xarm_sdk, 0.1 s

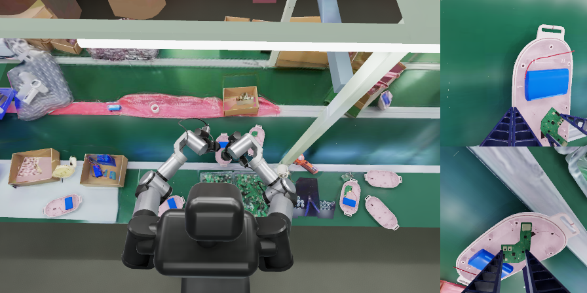R 449 -72 56, 16 18 -97, -74 67 0, 30. L 477 -11 45, 26 -33 -91, -1 -94 34, 3. Camera 5 -35 1334, 36 0 -93, 1 -100 1
right.set_servo_cartesian([448.7, -71.7, 56.3, 179.7, 13.8, -132.5])
right.set_gripper_position(250)
left.set_servo_cartesian([476.5, -10.8, 44.9, 159.3, -14.3, 4.7])
left.set_gripper_position(25)

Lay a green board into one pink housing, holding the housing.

right.set_servo_cartesian([451.7, -67.7, 42.2, 179.9, 13.8, -132.2])
right.set_gripper_position(199)
left.set_servo_cartesian([480.1, -15.1, 26.3, 159.7, -14.4, 4.8])
left.set_gripper_position(0)
